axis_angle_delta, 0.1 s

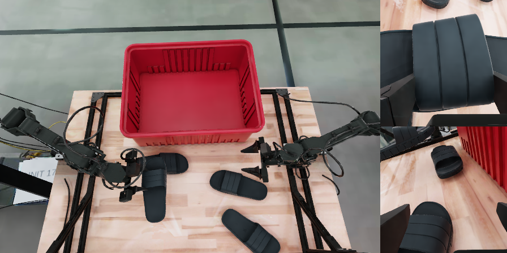R -22 -209 118, 4 94 -34, 96 -14 -26, 80. L -99 171 148, -7 -72 -69, -100 2 9, 62. Camera -299 1 1033, 43 0 -90, -2 -100 -1

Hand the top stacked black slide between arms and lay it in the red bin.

left position: 1.6 -4.6 5.3; rotation: -0.45 0.22 0.87 9.2; gripper: 2.2
